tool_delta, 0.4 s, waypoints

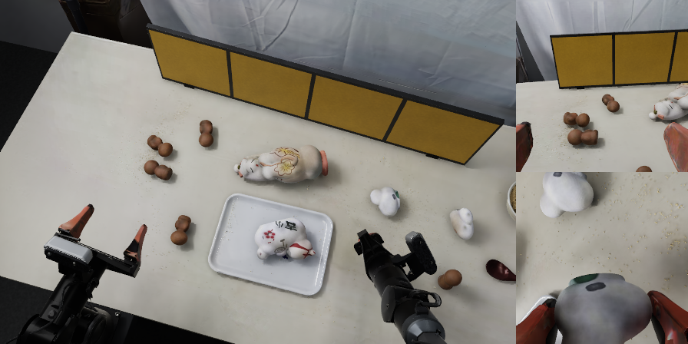R 246 914 247, 3 79 61, 52 51 -69, 71. L -268 784 271, 34 13 93, 94 5 -35, 100. Camera 985, 0 90 43, 100 0 0

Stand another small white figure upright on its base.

R506544478476492562498 L500500500
